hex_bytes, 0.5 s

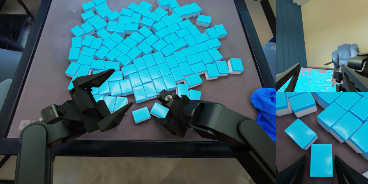R 72 468 118, -57 76 30, 49 1 87, 54. L -43 286 123, 80 -46 38, 49 13 -86, 79. Camera 485, -1 93 37, 100 1 0

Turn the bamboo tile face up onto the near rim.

8038007FD7FC8077FABC5800800800800800800334
